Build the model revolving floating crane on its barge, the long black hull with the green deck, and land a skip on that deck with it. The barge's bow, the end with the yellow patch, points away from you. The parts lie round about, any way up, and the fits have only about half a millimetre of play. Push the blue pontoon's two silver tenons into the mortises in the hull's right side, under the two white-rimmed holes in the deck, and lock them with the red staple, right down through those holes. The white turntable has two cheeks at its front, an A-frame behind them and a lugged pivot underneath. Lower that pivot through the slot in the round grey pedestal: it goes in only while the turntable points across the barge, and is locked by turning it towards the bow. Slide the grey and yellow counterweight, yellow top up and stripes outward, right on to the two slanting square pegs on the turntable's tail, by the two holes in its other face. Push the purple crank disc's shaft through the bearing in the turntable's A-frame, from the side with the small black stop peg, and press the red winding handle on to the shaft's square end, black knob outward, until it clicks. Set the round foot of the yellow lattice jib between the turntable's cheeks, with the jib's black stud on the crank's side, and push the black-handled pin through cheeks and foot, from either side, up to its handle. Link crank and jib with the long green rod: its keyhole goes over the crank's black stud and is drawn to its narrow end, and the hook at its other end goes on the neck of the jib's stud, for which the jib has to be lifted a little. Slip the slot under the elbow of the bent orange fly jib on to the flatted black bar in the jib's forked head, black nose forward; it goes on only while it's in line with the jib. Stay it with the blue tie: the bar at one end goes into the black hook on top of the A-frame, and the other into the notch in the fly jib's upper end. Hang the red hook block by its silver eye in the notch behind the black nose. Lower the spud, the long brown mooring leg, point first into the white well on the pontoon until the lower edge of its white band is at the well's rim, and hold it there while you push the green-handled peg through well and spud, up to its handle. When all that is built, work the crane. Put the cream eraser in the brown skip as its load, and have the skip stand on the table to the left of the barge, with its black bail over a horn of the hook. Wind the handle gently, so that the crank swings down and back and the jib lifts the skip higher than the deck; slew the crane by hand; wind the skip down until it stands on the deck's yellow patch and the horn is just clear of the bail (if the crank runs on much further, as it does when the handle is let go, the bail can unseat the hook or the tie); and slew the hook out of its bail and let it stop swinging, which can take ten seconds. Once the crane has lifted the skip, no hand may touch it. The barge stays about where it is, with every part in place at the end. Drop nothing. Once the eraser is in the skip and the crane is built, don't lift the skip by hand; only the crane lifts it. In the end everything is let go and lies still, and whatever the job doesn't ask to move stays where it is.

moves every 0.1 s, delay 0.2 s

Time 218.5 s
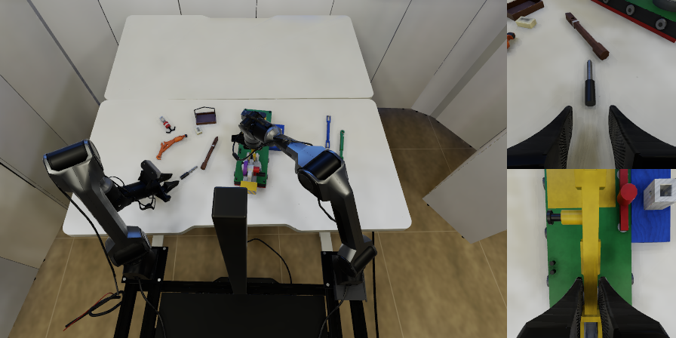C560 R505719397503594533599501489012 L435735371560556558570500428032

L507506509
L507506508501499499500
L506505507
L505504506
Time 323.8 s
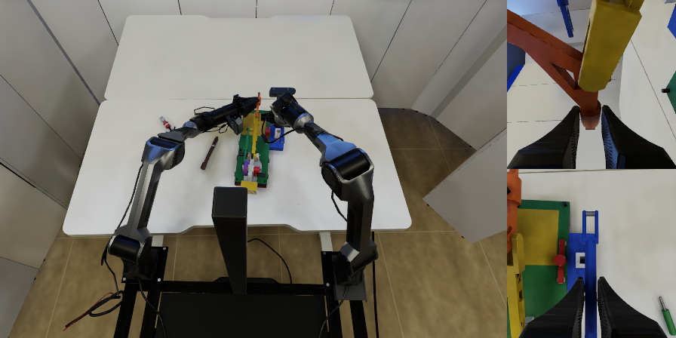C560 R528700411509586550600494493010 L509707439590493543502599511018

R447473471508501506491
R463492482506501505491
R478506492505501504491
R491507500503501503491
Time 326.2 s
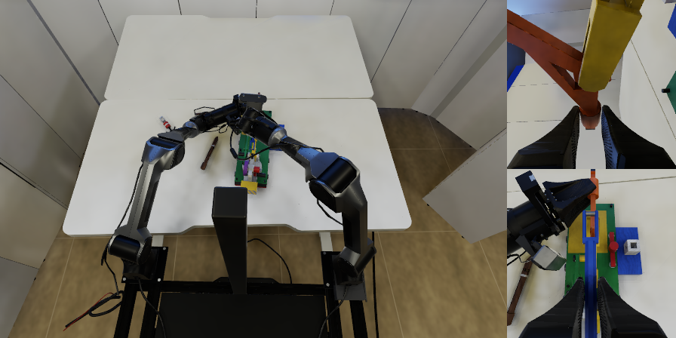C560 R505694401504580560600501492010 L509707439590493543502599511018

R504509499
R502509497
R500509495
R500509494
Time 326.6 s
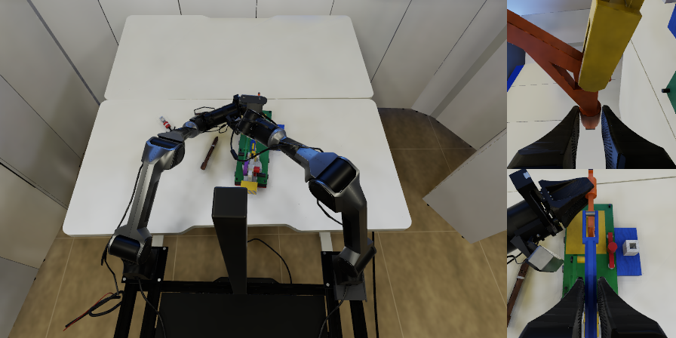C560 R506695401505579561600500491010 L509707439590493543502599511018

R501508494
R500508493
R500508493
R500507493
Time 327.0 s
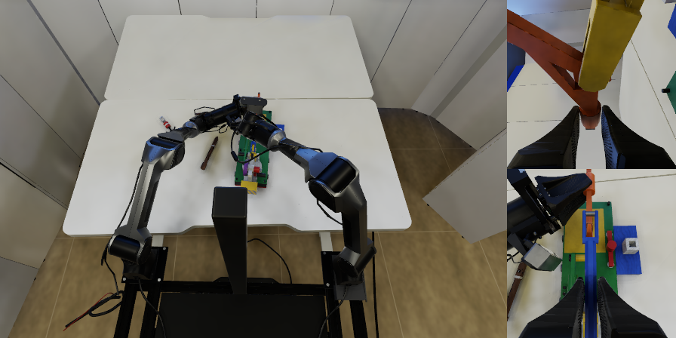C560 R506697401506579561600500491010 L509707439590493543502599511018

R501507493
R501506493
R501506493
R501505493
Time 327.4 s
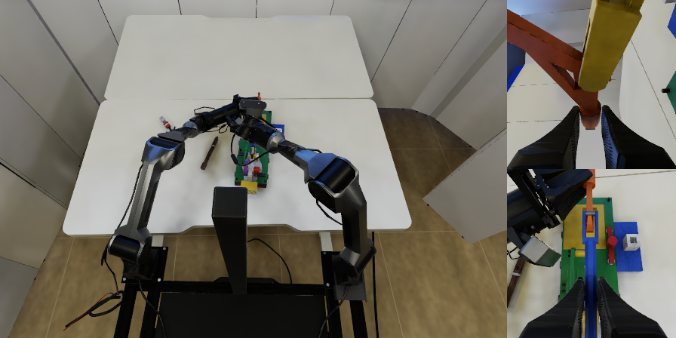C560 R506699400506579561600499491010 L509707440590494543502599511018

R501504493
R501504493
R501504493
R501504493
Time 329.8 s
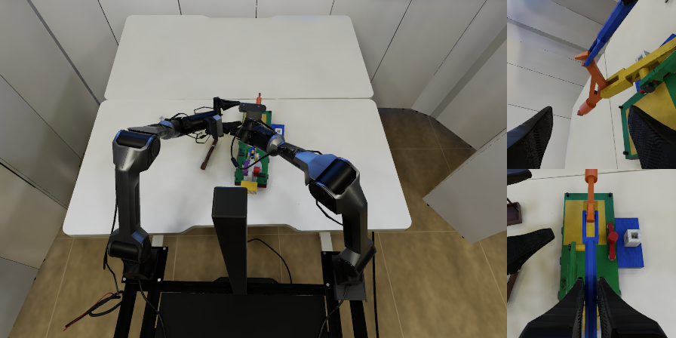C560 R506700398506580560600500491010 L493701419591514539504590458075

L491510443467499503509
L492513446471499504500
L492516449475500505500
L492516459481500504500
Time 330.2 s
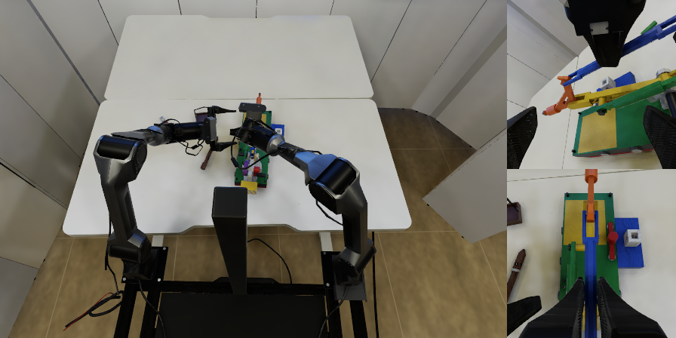C560 R506700398506580560600500491010 L489700402590529532504568427099

L493516466485500504500
L495512480491500503500
L497509490495500502500
L498506495
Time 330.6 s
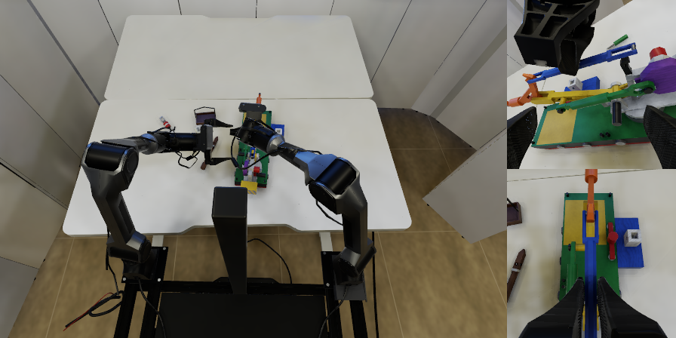C560 R506700398506580560600500491010 L486703388588539526503551414099

L499506497
L499506497
L498506497
L499505497
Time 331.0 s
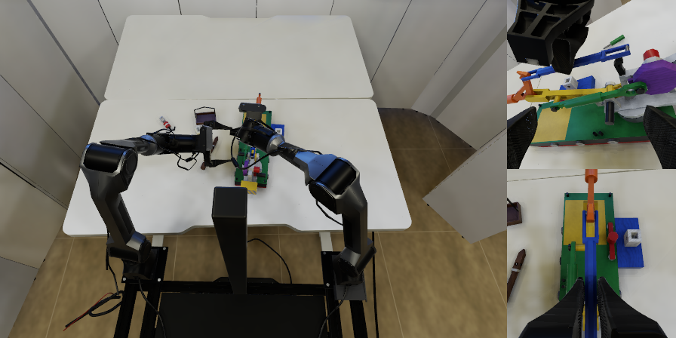C560 R506700398506580560600500491010 L486703388588539526503550413099

L499504498
L500502499
hold
hold
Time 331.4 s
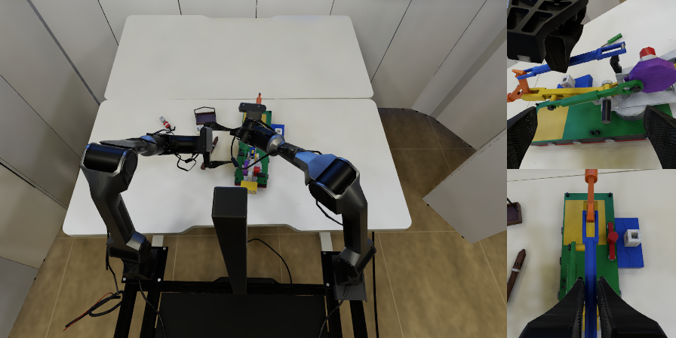C560 R506700398506580560600500491010 L486704387588540525502549413099

hold
R499500501502500501491
R498501502505500501491
R499502501504501501491
R498502500
hold
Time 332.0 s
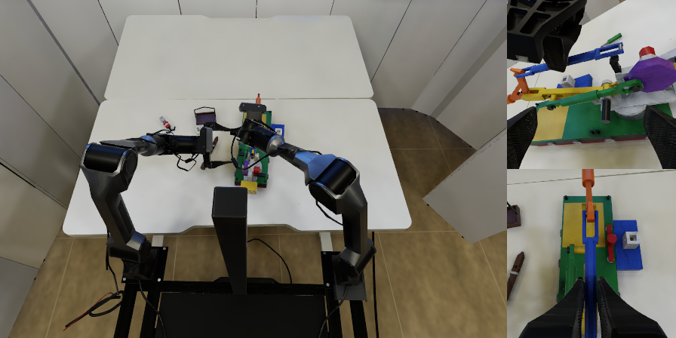C560 R506700399507578562600499490010 L486704387588540525502549413099

R499502499
R499502499
R499502499
hold
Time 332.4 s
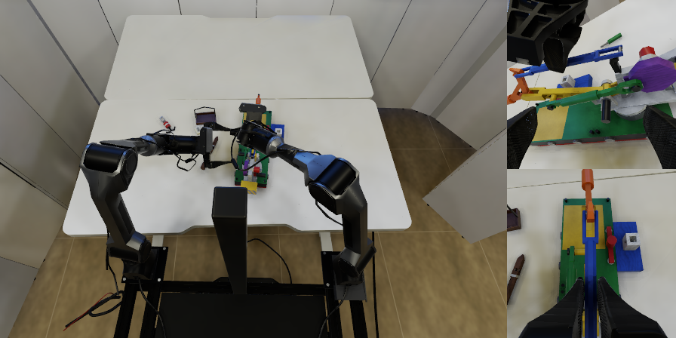C560 R506700399507577563599500490010 L486704387588540525502549413099

hold
hold
hold
hold
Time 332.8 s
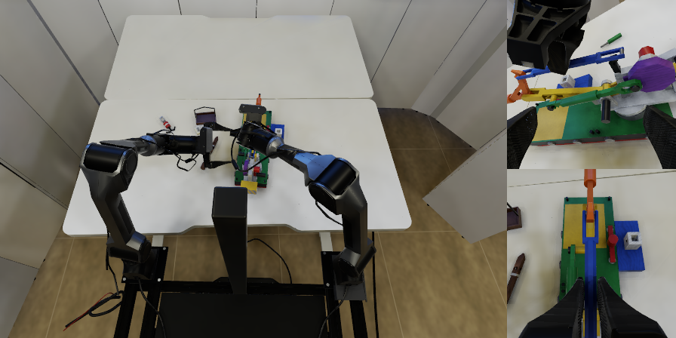C560 R506701399506577563600500490010 L486704387588540525502549413099

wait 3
R500502500501500500491
R500504500503499500491
R500504501505500500491
R499504501506500500491
R501501503505500500491
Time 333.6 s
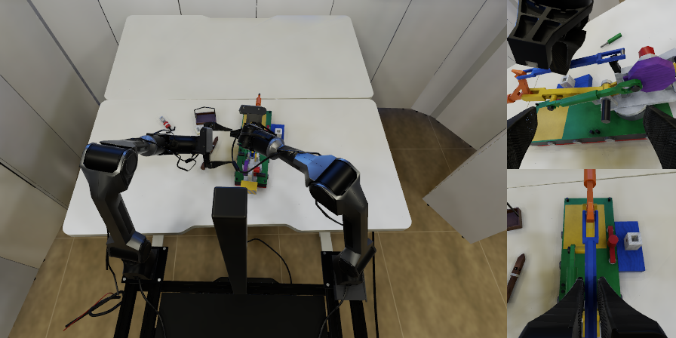C560 R506701398506576565600500491010 L486704387588540525502549413099

R502499505504500500491
R501498505
R501498505502501500491
R501498506502501500491
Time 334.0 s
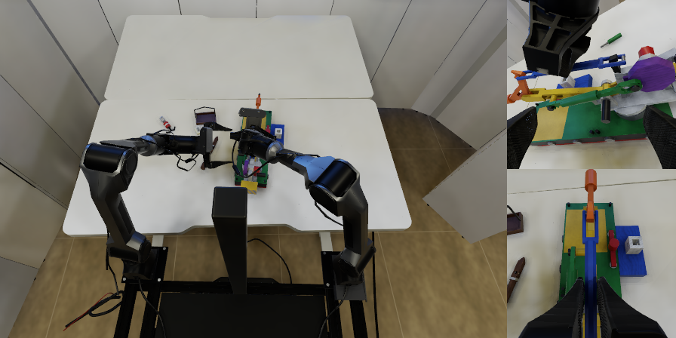C560 R506702399506572569600500491010 L486704387588540525502549413099

R501498506
R501498507502500500491
R501498507
R501499507
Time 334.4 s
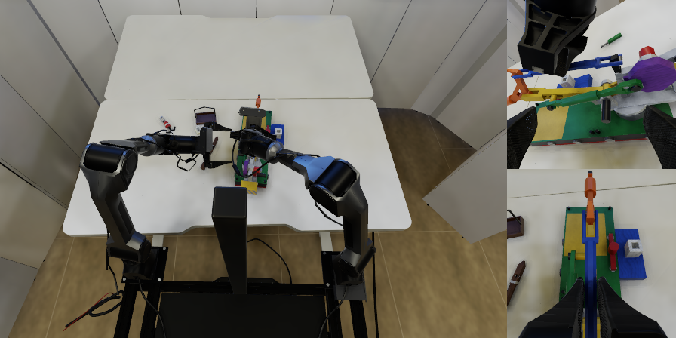C560 R506701400506571570600500491010 L486704387588540525502549413099

R501499506
R501499505
R501499505
R501499505
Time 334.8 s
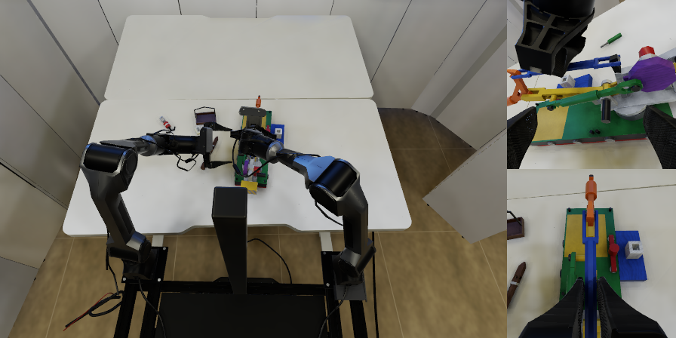C560 R506701400505571570600501491010 L486704387588540525502549413099

R500499504
R500500503
hold
hold
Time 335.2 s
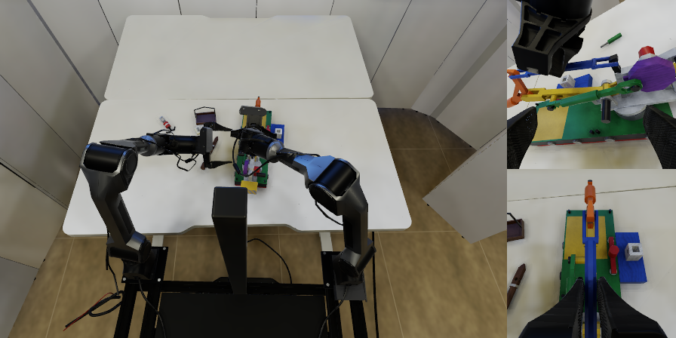C560 R506701401506571571600501491010 L486704387588540525502549413099

hold
hold
R500500500500500500514
R500500500500500500512
R499491490500500500509
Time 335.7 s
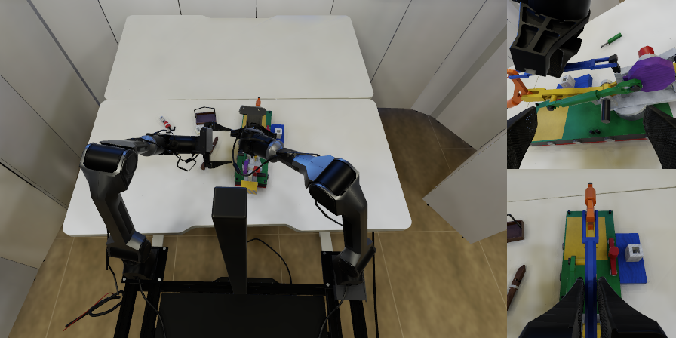C560 R506701401506570571600501491011 L486704387588540525502549413099

R498484480
R503481472496503502500
R508482467493506504500
R517495468487512508500
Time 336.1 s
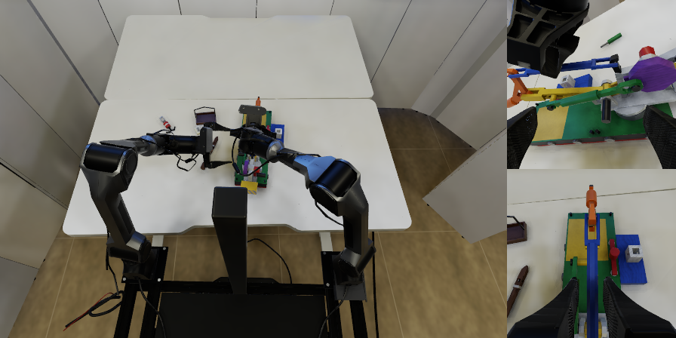C560 R505698400505570571600502491021 L486704387588540525502549413099

R522507470482516511500
R524515471478520514500
R525519472475523516500
R523519471474524518500
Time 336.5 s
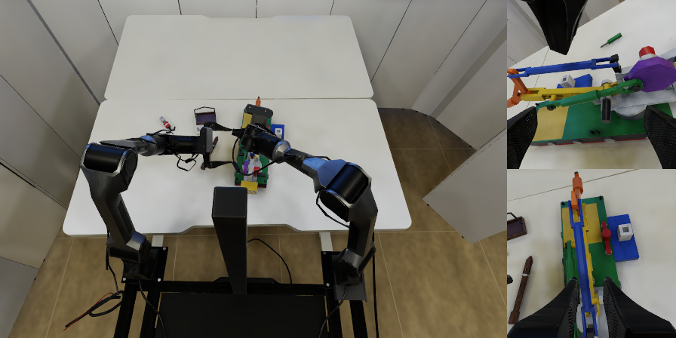C560 R509695392506578562597511478021 L486704387588540525502549413099

R520518471475524519500
R516516471475524520500
R514515471475524520500
R512513471476524520505
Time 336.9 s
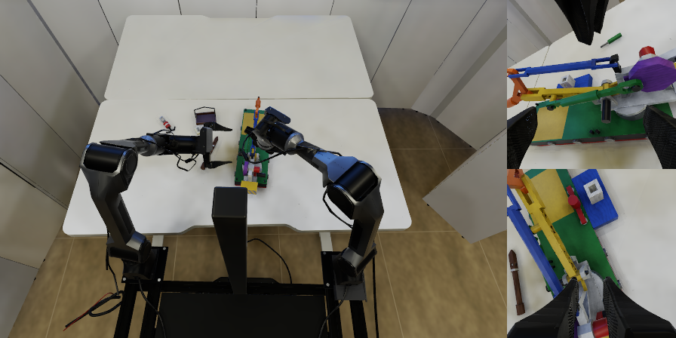C560 R516701385502592539584520449021 L486704387588540525502549413099

R510511471476525520505
R508510473476525520500
R507508474476525520500
R506507476476525520500
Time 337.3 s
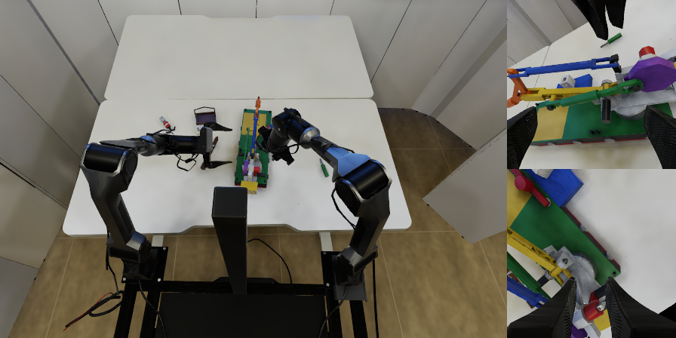C560 R520705379489598517561521424026 L486704387588540525502549413099

R505506477477525521500
R502505480477525521500
R501503482478525522500
R498502486479525522500
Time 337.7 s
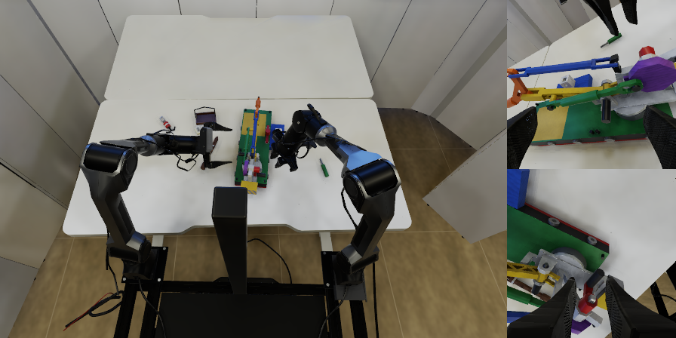C560 R524709374470595500532511406026 L486704387588540525502549413099

R497502489480524522500
R494502493483521520500
R492504496486519518500
R486511496489513513500
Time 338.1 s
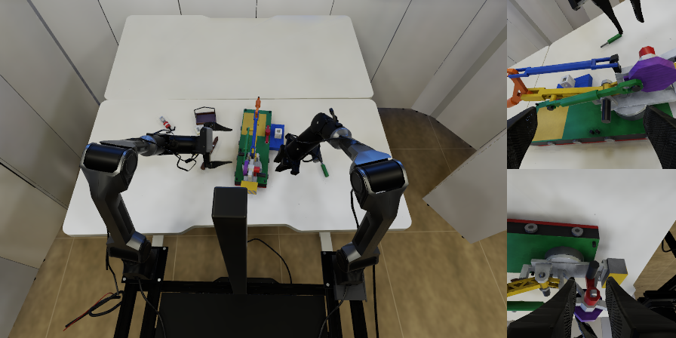C560 R525710371448585494502494400026 L486704387588540525502549413099

R480518495493508509500
R484515495496504505500
R489509495498502503500
R493503495498501502500
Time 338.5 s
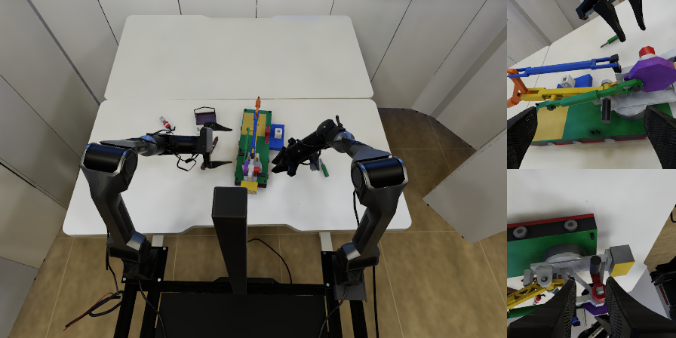C560 R522713372437577494489484402026 L486704387588540525502549413099

R495502495
R496502494
R496502494
R496502495
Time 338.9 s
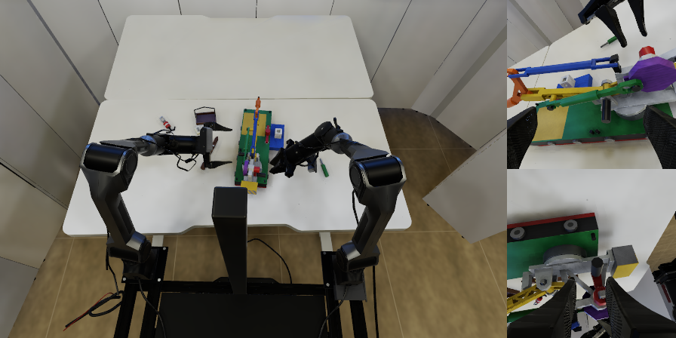C560 R521714372436577495488484402026 L486704387588540525502549413099

R498501497
hold
hold
hold
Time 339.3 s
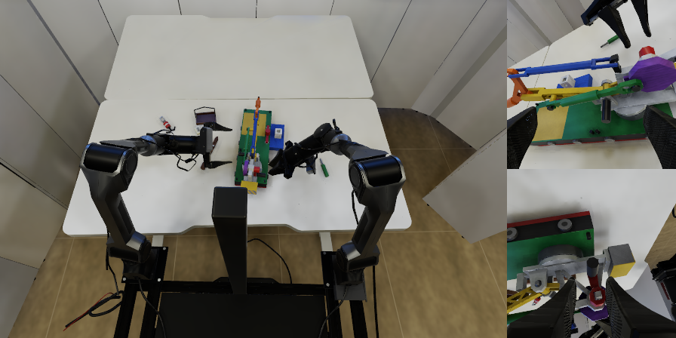C560 R520715370435576494488482402026 L486704387588540525502549413099

hold
R494507499
R489512498
R489513498
R490511499
R491510500
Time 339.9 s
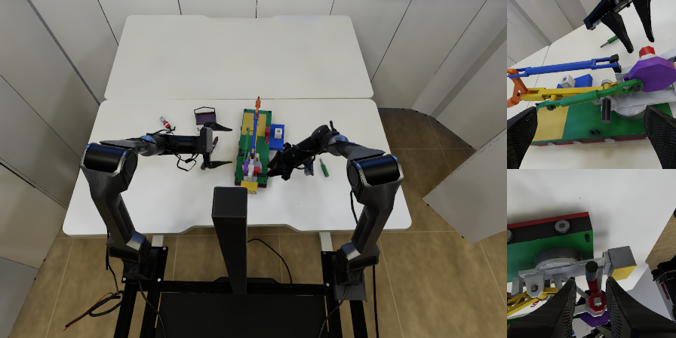C560 R518717370435576494488482402026 L486704387588540525502549413099

R491509499
R493508499
R494506499
R495506499
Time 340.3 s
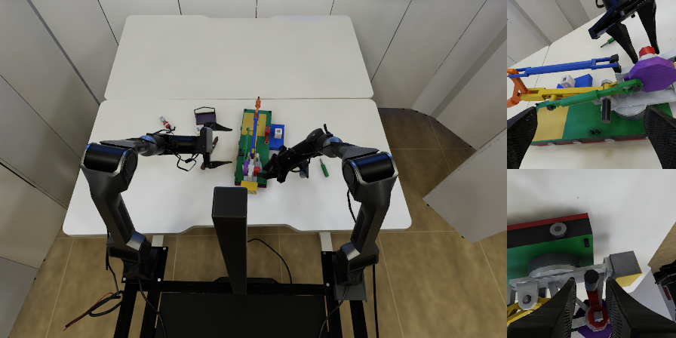C560 R515721370435576494488482402026 L486704387588540525502549413099

R494506499
R494506499
R496504500
R498502500
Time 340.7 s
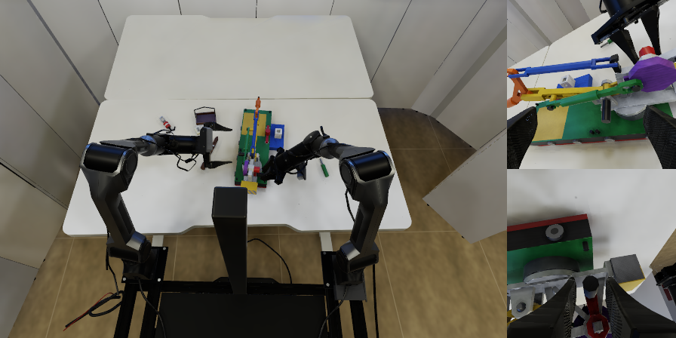C560 R513723369435576494488482402026 L486704387588540525502549413099

R500501500500499501485
R500500500500499501485
R500500500500500500492
hold
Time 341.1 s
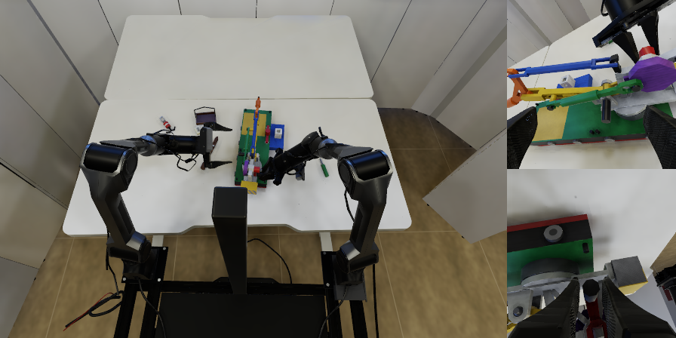C560 R512724369435576494489482402014 L486704387588540525502549413099

hold
hold
R500499500500500500506
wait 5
R500500498501499500500
R500500496
R500499494502498500500
R500498492503497500500
R501497491504496500500
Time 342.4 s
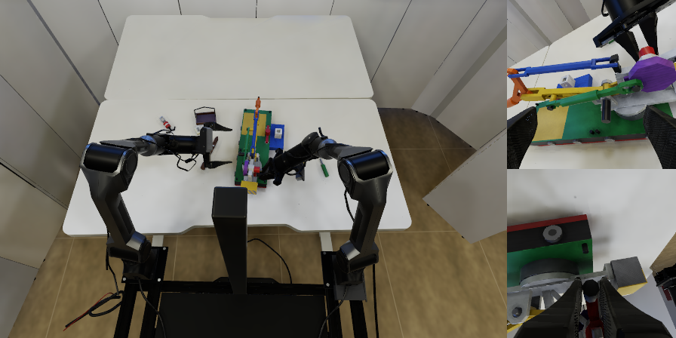C560 R512724369435576494489482402014 L486704387588540525502549413099

R501496490504496499500
R501494489504496499500
R501492488505495500500
R502489489505494500500
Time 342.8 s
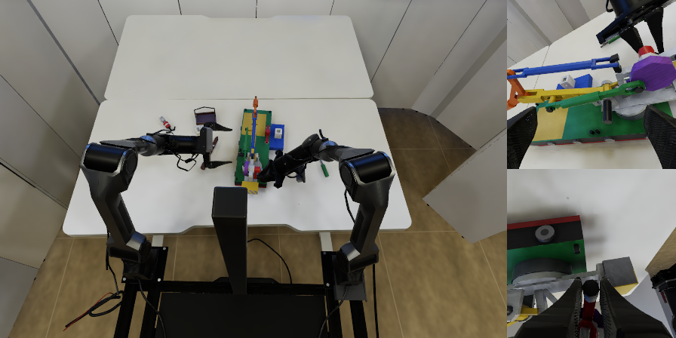C560 R513723366435576494491484402014 L486704387588540525502549413099

R503487489505493500500
R503484491505494500500
R504482493505494501500
R504480495505494501500
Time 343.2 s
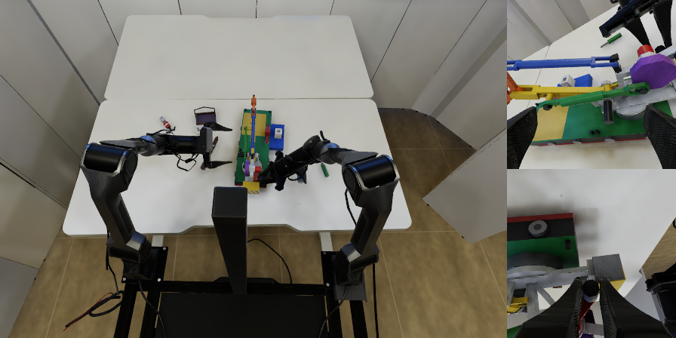C560 R513721364436577495494489401014 L486704387588540525502549413099

R503479496505493501500
R503478501505494501500
R503477505506494501500
R502478508506494501500
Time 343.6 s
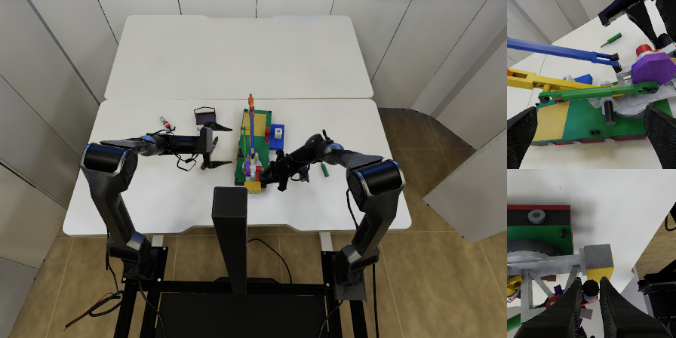C560 R514717362437577495500493400014 L486704387588540525502549413099

R502479510506495501500
R501481513506496501500
R501482515506496501500
R501485517506496501500
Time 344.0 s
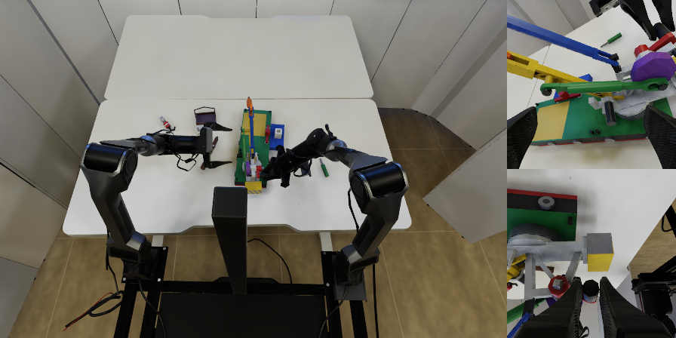C560 R515712363437577493506497400014 L486704387588540525502549413099

R501487518506497501500
R501492514505498501500
R501496511503498501500
R501498510503497500500
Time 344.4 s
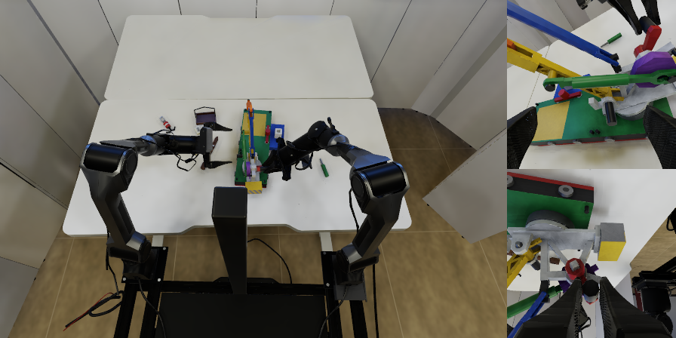C560 R515707368436577496509502400014 L486704387588540525502549413099

R501498509503497500500
R501498509503497500500
R501499508502497500500
R502499507502497500500
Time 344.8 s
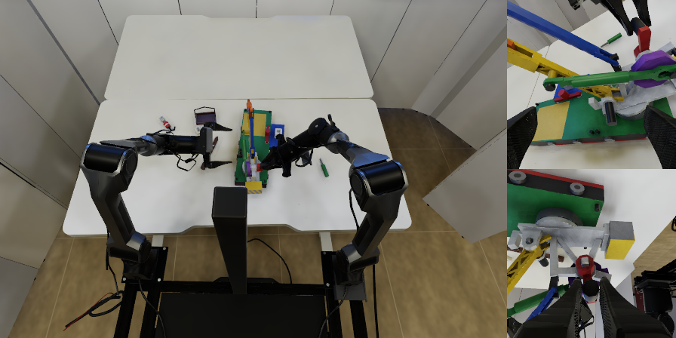C560 R515707370436576496510504401014 L486704387588540525502549413099

R502500506502497500500
R502500504502498500500
R502500503
R502500503
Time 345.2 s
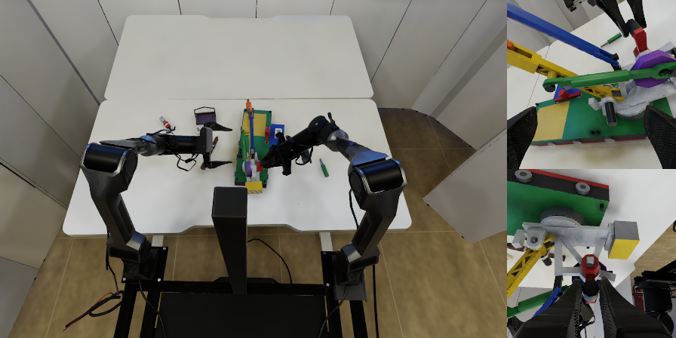C560 R515707371435576496512504401014 L486704387588540525502549413099

R501500503
R501500503
hold
hold
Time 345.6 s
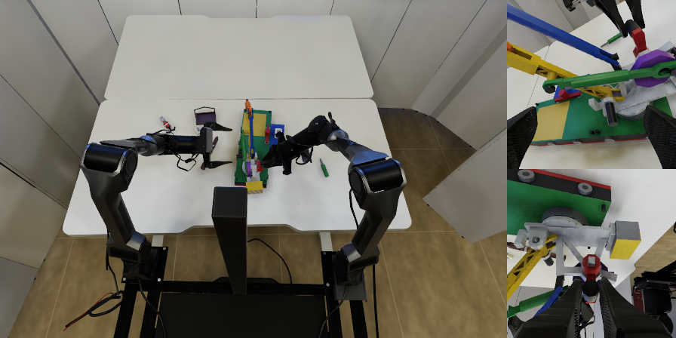C560 R515707372435576496512505401014 L486704387588540525502549413099

hold
hold
hold
R500500500500500500514 L495500512500495501500
R500500500500500500512 L490501522500491501500
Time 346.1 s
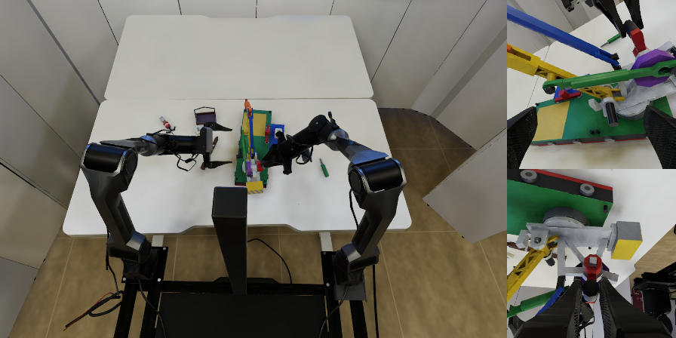C560 R515707372436576496513506401014 L486704387588540525502549413099

R508490500500500500507 L481499537499483502500
R515481500 L473497547498477501500
R526480498501499497500 L462496553496470500500
R534481495503498493500 L453495555494466499500
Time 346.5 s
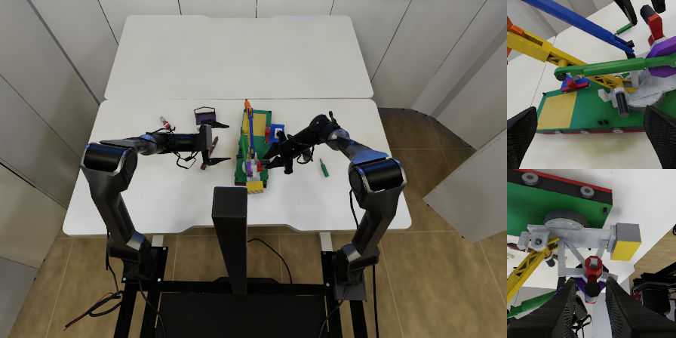C560 R517706372436577496513505401026 L483705393584543533509549414099

R538500493507495486500 L447497550492464496494
R540518492511492480500 L444497545490463494494
R542531496516490476500 L445499537489463492486
R545536501520488474500 L446501532488463490489
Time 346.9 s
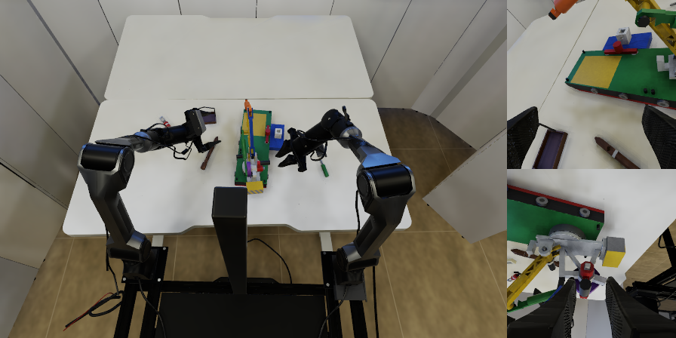C560 R528703371444583496519508402026 L468706409567547558540543419095

R544530512525487474507 L448503527488464489485
R541523518528486475507 L449504525488464488489
R536512524530486478514 L451506523488465488484
R532505528531485480511 L453509522487465488489
